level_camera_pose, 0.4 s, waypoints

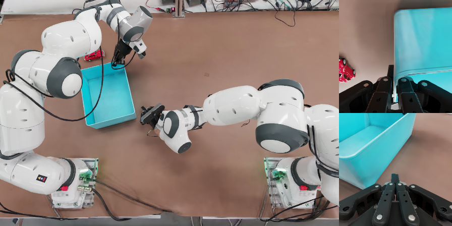R -157 1003 373, -58 47 67, 76 0 65, 1. L -322 952 617, -59 77 -25, 28 -10 -96, 5. Camera 1036, -2 94 33, 100 2 0
R461751343442547567576500565001 L420738404441577475528490404005

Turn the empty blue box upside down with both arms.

R460751343442547567576500565000 L418722405449583478526491404000
